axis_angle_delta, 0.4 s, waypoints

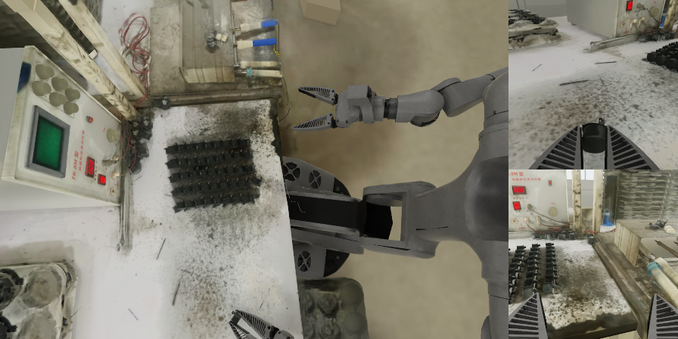R 363 -268 114, 93 -1 -36, -1 -100 2, 119. L 437 356 50, 83 -30 -47, -34 -94 1, 26. Camera 431 134 885, 4 -24 -97, -98 -18 0

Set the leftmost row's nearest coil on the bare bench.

left position: 0.2 1.7 -3.0; rotation: 0.52 -0.85 -0.09 0.6; gripper: 0.8
